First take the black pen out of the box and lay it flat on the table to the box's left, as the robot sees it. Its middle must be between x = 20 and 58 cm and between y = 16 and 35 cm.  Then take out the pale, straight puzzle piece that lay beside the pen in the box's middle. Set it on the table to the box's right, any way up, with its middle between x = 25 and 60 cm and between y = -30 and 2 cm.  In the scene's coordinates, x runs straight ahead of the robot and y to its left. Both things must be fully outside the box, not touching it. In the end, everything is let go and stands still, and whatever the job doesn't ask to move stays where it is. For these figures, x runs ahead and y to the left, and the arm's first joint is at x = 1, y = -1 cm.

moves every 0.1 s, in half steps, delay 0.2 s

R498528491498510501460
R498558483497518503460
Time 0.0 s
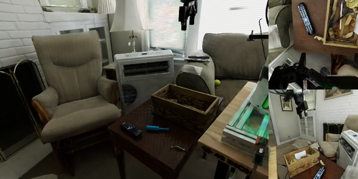C524 R567511447509598518436520425085e639411351

R495580476497526505460
R492594471496530507460
R490598471494532507460
R492594473494532507467
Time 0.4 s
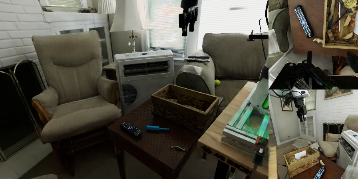C524 R567520444510598515430518431055e637410353

R493592476496534507476
R493594476496536509484
R495592476496534509493
R496594474494534507500
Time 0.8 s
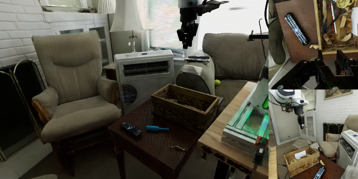C524 R566534440508599511420514442022e631408358

R496594474494536507500
R493592476494536507500
R493594476494536507500
R493596476494536507500
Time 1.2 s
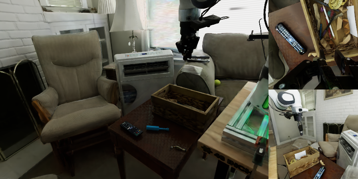C524 R566547436507599508412509454022e624407366

R493596476494534507500
R493598476494534507500
R493598476494536507500
R495596476494536507500
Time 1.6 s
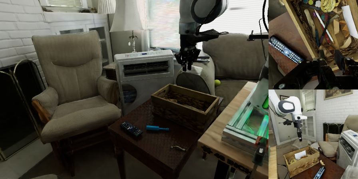C524 R565561432504600505405505468022e615408376

R497600479495532505500
R496602481495530505500
R497598485495528505500
R496602493495520503500
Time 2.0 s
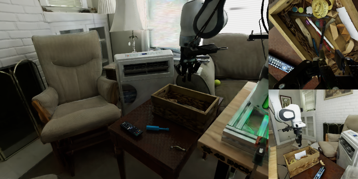C524 R565574428501600502401501483022e606412390

R492604498498512501500
R490604500498506500500
R491600502
R493590504
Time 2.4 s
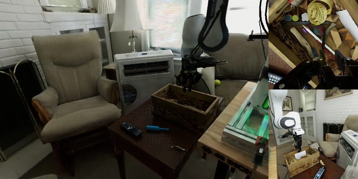C524 R565587426499600500400499491022e594420402

R494576509
R495562511
R495550511
R496540509
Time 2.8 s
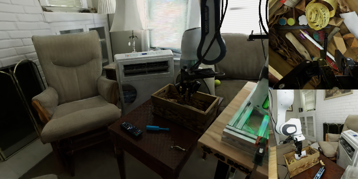C524 R565599425500600499400499491022e584430409

R496528509
R496524507
R496522509
R496522507
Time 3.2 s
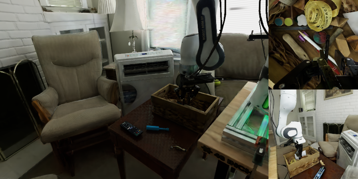C524 R565603425500600498400499490022e579435412

R496524507
R496520507
R498514508
R498510508
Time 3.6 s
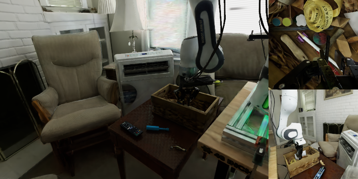C524 R565606425499600498400499490022e578438414

R498506508504504499500
R498502508504504499500
R498502508502504499500
R497502505
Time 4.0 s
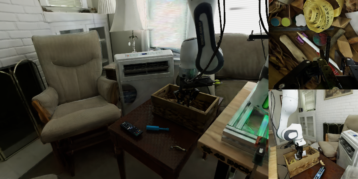C524 R564607426500600499400500491022e576439414

R499502504
hold
hold
hold
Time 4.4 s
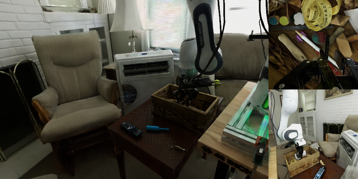C524 R564607427500600500400500492022e576439413

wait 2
R500510498
R499520498
R499524498
R497528497
R496526499
